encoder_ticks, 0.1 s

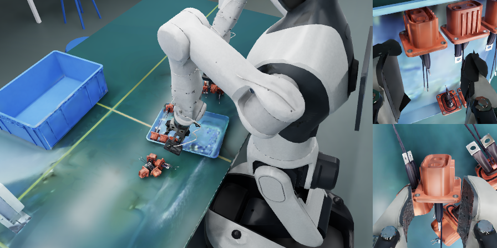R joints 37 -75 -89 -100 -15 -25 -5, 343 -253 68, -11 20 -97, 99 4 -10, 37. L joints -33 -99 74 -113 159 -23 0, 362 119 62, 36 -8 -93, 92 19 34, 45. Camera -48 752 980, 32 -58 -75, -88 -48 0
2475,1200,1034,910,1880,1761,1988,37,1678,923,2890,765,3852,1783,2050,45

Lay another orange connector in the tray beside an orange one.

2548,1215,1030,875,1874,1721,1999,25,1624,937,2875,723,3845,1791,2056,54
